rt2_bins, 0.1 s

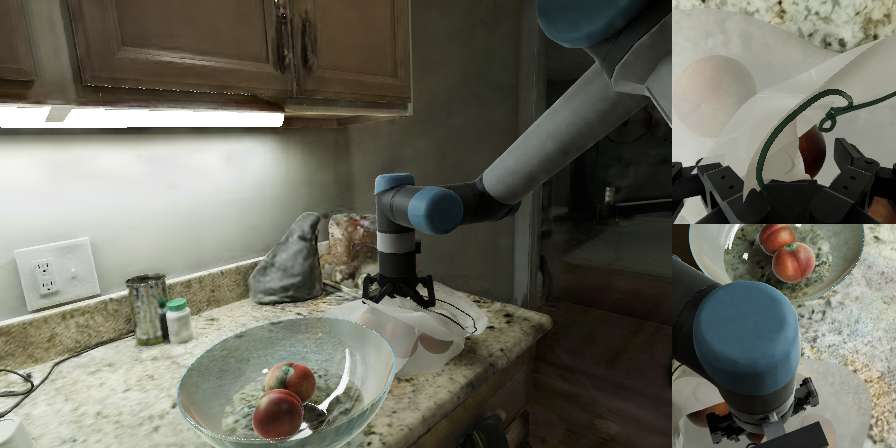R 603 -278 35, 0 0 -100, -95 -31 0, 85. Camera 311 388 380, 54 -82 -18, -84 -53 -6

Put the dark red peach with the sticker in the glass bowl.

0 128 128 127 128 128 128 6
